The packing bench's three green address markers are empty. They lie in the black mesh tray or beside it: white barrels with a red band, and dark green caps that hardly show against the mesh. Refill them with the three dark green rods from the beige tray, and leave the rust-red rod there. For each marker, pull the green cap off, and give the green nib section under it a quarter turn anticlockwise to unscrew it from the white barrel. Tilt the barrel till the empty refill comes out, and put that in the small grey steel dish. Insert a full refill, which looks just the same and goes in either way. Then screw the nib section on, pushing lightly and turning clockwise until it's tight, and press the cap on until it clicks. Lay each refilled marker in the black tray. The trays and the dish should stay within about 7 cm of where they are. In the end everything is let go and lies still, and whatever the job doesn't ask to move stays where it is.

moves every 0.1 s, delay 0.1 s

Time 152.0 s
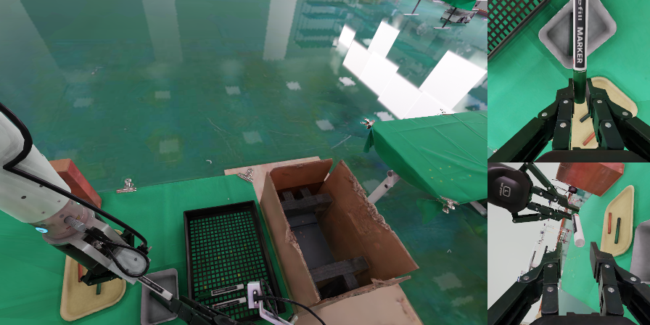C549 R474645270410509542523593528031e585595198 L445649285508600496455500411013e411527250

R493500505
R492499504501500500500
R492501503
R492500502
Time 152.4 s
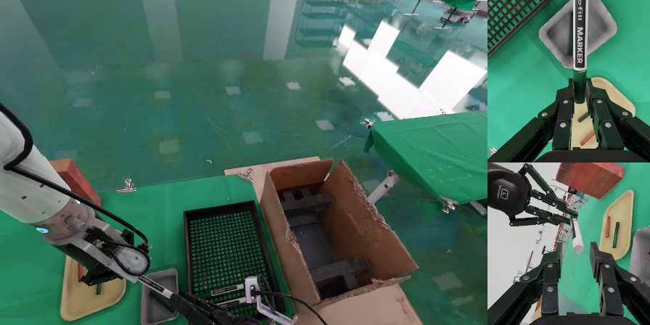C549 R473645272410509543523592530031e584596199 L445649285508600496456500410013e411527250

R492500503
R492500502
R495500501
R498500499
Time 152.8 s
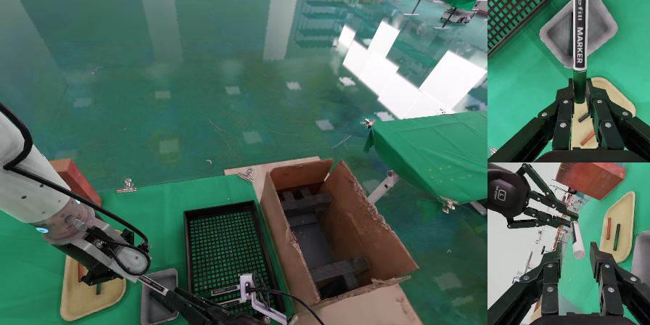C549 R470645274410509543524592531031e582596200 L445649285508600496456500410013e411527250

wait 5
R494499502500500499500
R489500504
R491501503
R494501503
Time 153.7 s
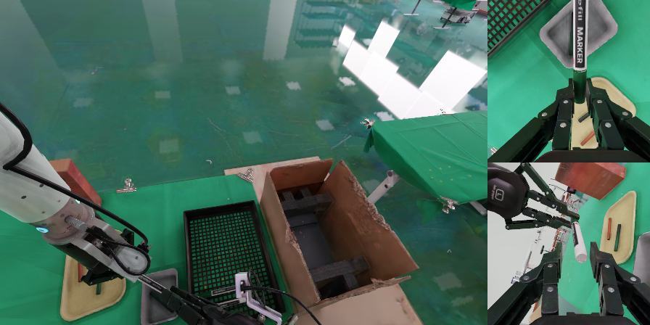C549 R467645274410510543524592530031e582597200 L445649285508600496456500410013e411527250

R497500502501500500468
R499501501500500500468
R500501500500500500481
R500500501500500500487
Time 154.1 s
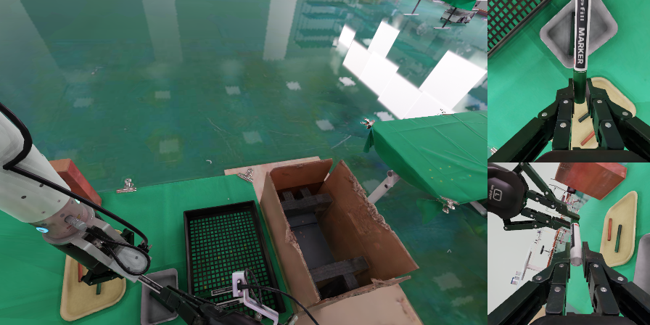C549 R466645275410510543524592530013e581597201 L445649285508600496456500410013e411527250

R500500501500500500487
R500500500500500500487
L494500502
L489501504
L477503510
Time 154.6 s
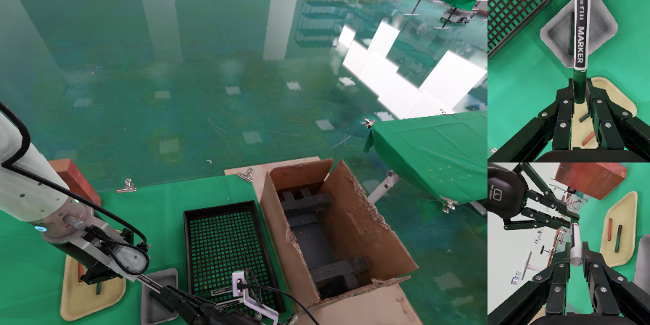C549 R466645275410509543524592531013e581597201 L444649286509600496455501410013e410527250

L467504514
L480503505
L487513495499500501490
L485525489499502501490
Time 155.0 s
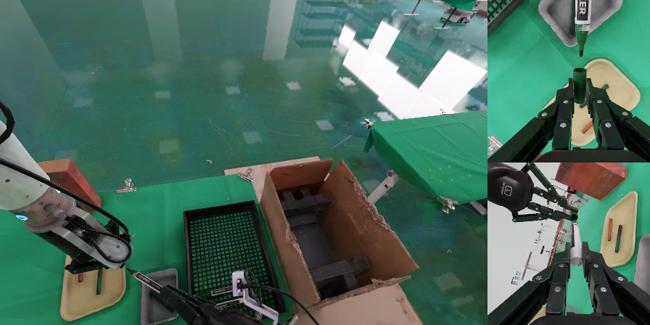C549 R466645275410509543524592530013e581597201 L435650290508600497456501410013e410529250

L480528488499502502490
L485526482499504503490
L490524477500505503490
L490525472499505502490e483514486
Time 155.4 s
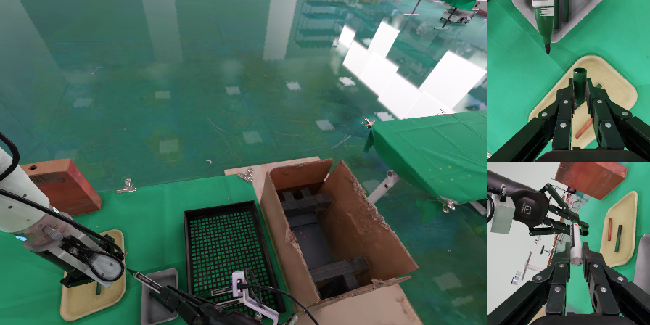C549 R466645275410509543524592530013e581597201 L429660285505600496452499412013e406535247

L492516482499503502490e489512491
L493516483500503502490
L493521478500505502490
L488526470499505503490
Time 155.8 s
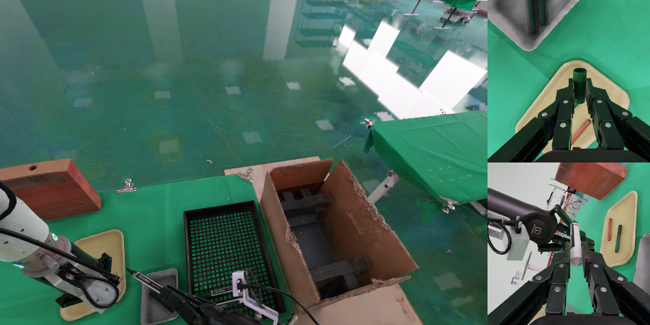C549 R466645275410509543524592530013e581597201 L426668277503600496447498415013e401539243

L493516482499503502490
L493516483499504502490
L492521479500505502490
L490525470499505502490
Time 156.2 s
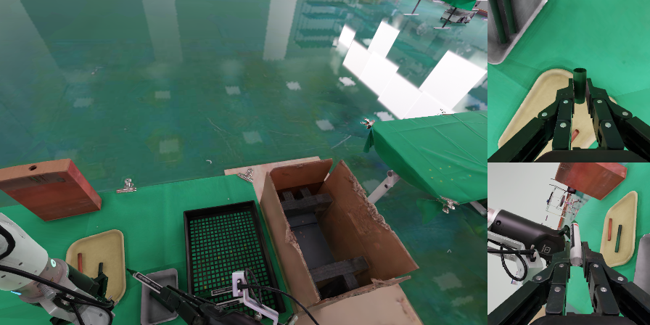C549 R466645275410509543524592530013e581597201 L422676268499600495442496418013e399543240

L493516482500503502490
L495520488500502501490
L497529490500503501490
L494535485499503502490
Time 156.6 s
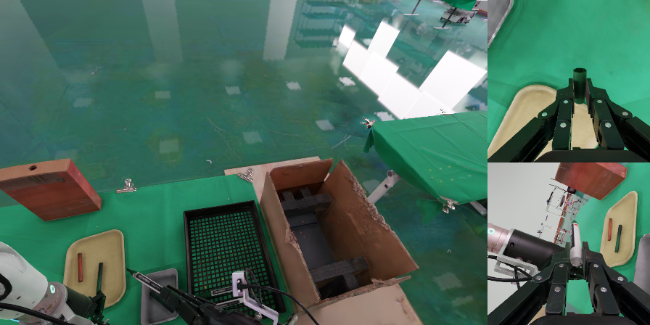C549 R466645275410509543524592530013e581597201 L420685262497600495439494421013e397547237

L498521492
Re503498504 L499512497
Re504498504 L500512501
R501500502 L501511499
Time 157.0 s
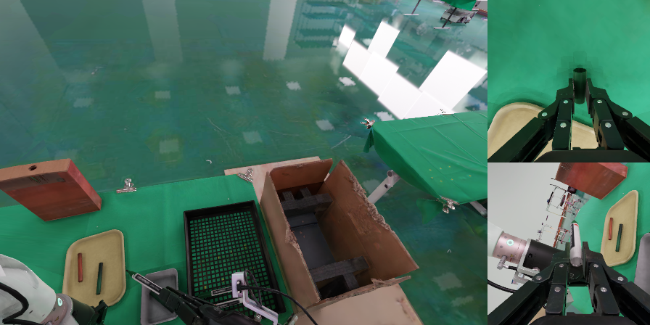C549 R466645274410509542524592530013e581597201 L418694259496600495437493422013e398553236

L501506499
L501503499500500500514
L501501499500500500514
L501501500500500500511
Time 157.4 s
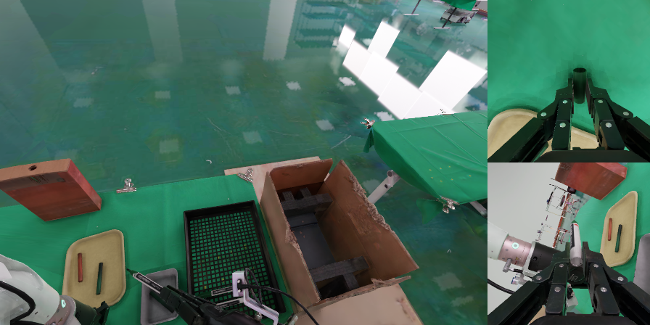C549 R466645275410509542524592530013e581597202 L418696259496600495437493422019e399555236

hold
hold
hold
hold
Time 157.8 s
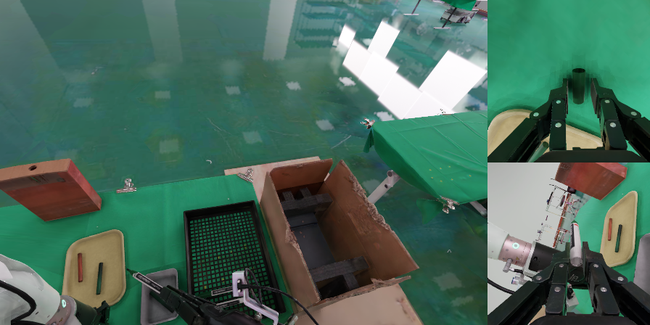C549 R466645275410509542524592530013e582597202 L418696259496600495438493422026e399554236

L501485501
L502470503
L500467505500499500500
L503471511500497499500
L507473518500495498500
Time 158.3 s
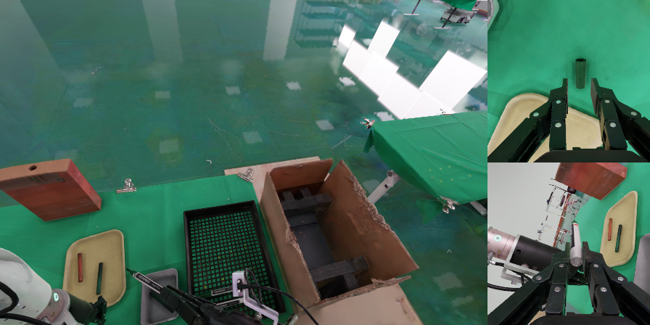C549 R466645275410509542524592530013e582597202 L420686261496600495438494422026e397548237

L509475521500495498500
L510476521500496498500
L511476522500496497500
L511477522500495497500
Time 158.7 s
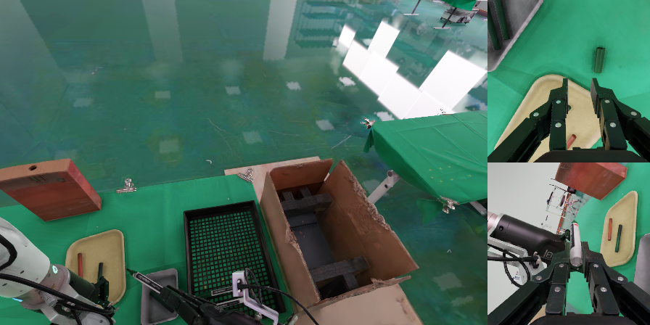C549 R466645275410509542524592530013e582597202 L424675269500600495443496418026e399542241

L511477522500495498500
L511475523500495498500
L511476522500495498500
L511477521500495498500e510494508
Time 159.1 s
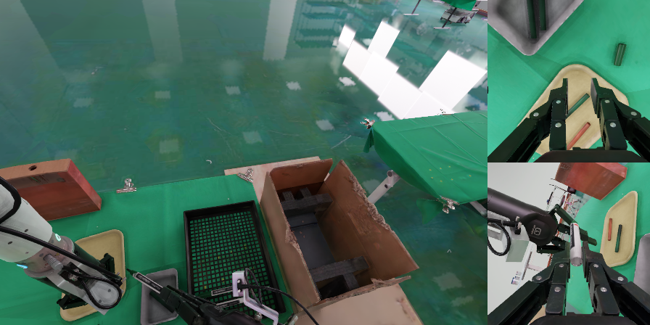C549 R466645275410509542524592530013e582597202 L428666279504600495449498414026e403538245

L513476521500496497500e512494509
L511477521500496498500
L515479513500496498500
L518482505
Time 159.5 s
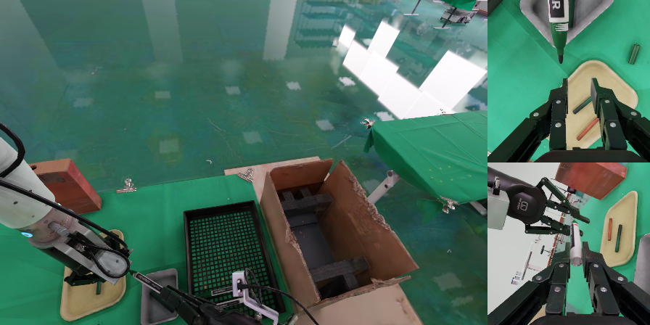C549 R466645275410509542524592530013e582597202 L433656287507600496455499411026e408535248

L516485501500499499500
L511490501
L509493498
L509495496
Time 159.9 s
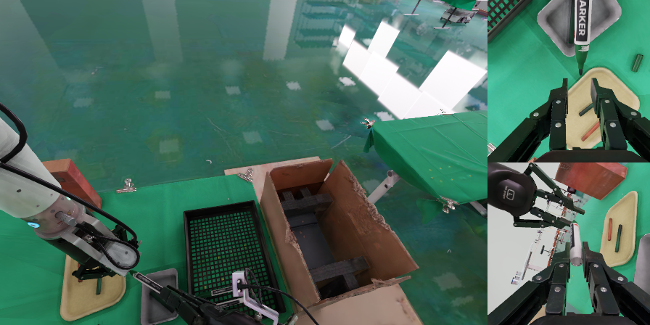C549 R466645275410509542524592530013e582597202 L439651288508600496456500410026e410532250

L508496496
L506496496
L506496497
L505496497
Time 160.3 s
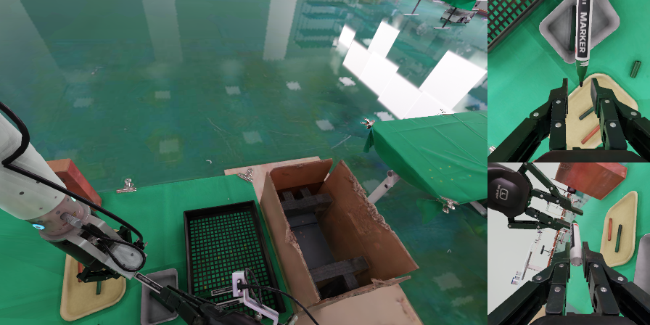C549 R466645275410509542524592530013e582597202 L442650287509600496456500410026e410531250

L505497496
L504497497
L501498498
hold
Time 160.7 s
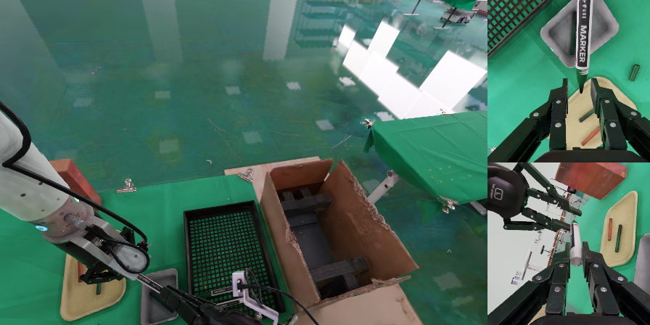C549 R466645275410509542524592530013e582597202 L445649286509600496456500410026e410530250

hold
L498500500
L498500500
hold
hold
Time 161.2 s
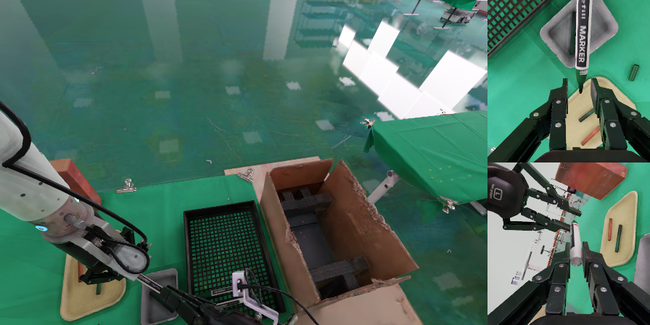C549 R466645275410509542524592530013e582597202 L444649286509600496456500410026e410530250

hold
L502499498
L504499497500502500500
L504499498
L503500499
L502500499500500500475
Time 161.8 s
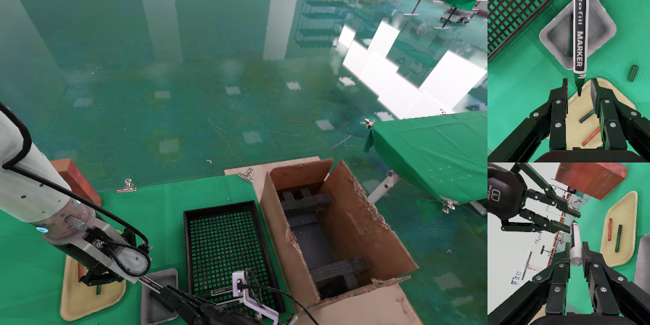C549 R466645275410509542524592530013e582597202 L445648285508600496455500411026e410530250

L501500500500500500475
L500500500500500500486
L500500500500500500492
L501500500500500500492
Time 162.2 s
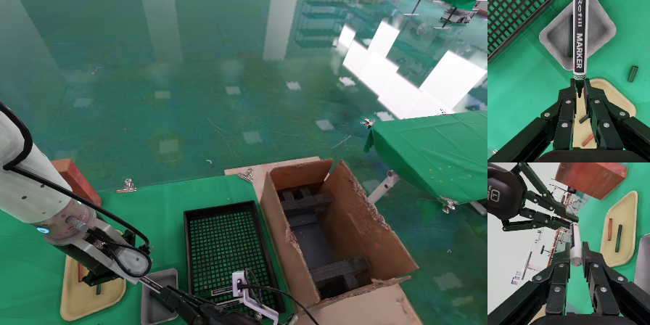C549 R466645275410509542524592530013e581597202 L446648284508600496455500411009e410530250

L500500500500500500492
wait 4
R500500500522498490490
R500500500543496480490
R500501500548496478490
R500501500548495479490
R500501500547495479490
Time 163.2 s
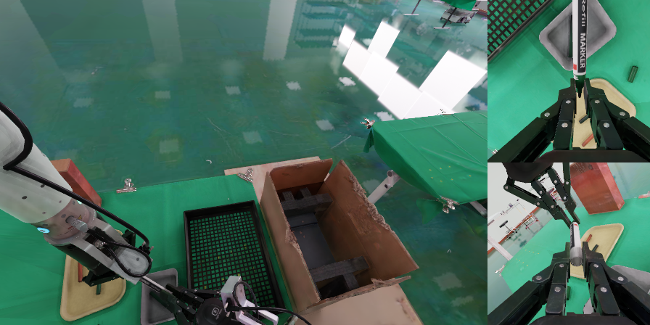C549 R466645275410510543542547578013e580598199 L446648284508600496455500411009e410530250

R500501501547496479490 L499500501
R500501500548496478490 L498500501
R500501500548496478490 L497501501
R500501500526498488490 L489501504
